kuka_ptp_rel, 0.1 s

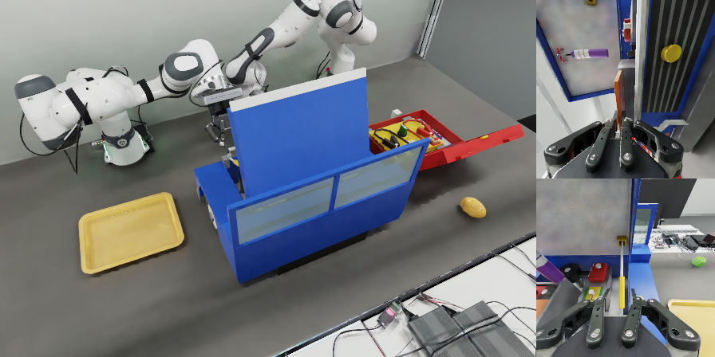R joints -43 76 108 -141 -116 81 96, 475 -193 306, 75 1 -66, 1 -100 0, 42. L joints -42 39 -43 -122 95 63 -62, 341 98 224, 94 33 2, 2 1 -100, 7. Camera 1335 -459 1077, -64 29 -71, 41 91 0

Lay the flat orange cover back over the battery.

R: GRIP(42.2)
L: PTP_REL {A1 -0.03, A2 0.19, A3 0.28, A4 0.20, A5 0.33, A6 -0.10, A7 -0.03}
L: GRIP(0.2)
